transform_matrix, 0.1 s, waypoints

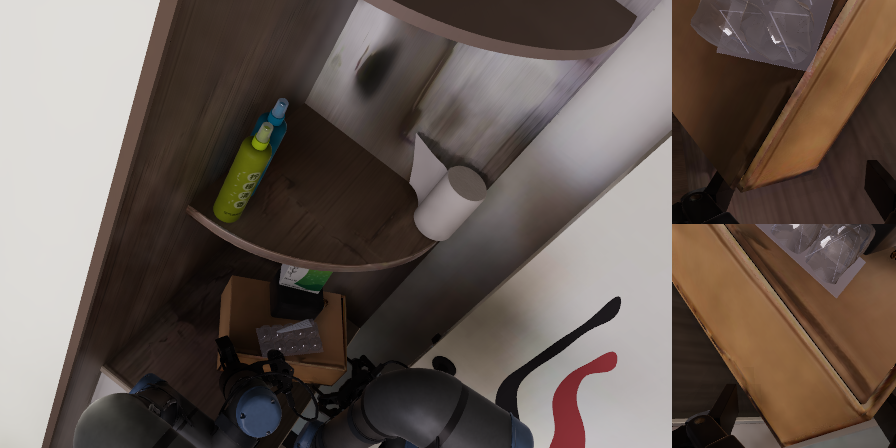R 427 -512 37, 79 22 -57, 54 -70 47, 88. L 451 -282 47, 62 -14 -77, -76 -35 -55, 87. Camera -125 197 1415, 51 -44 -74, -22 -90 38
right matrix: 0.295 0.537 0.791 0.427 0.682 -0.698 0.219 -0.512 0.669 0.475 -0.572 0.037; gripper: 0.088
left matrix: 0.197 -0.760 0.620 0.451 -0.926 -0.352 -0.138 -0.282 0.323 -0.547 -0.772 0.047; gripper: 0.087

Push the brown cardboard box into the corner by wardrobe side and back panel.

right matrix: 0.293 0.540 0.789 0.428 0.682 -0.696 0.223 -0.508 0.669 0.473 -0.573 0.037; gripper: 0.087
left matrix: 0.187 -0.763 0.618 0.466 -0.921 -0.355 -0.159 -0.286 0.341 -0.540 -0.770 0.047; gripper: 0.088
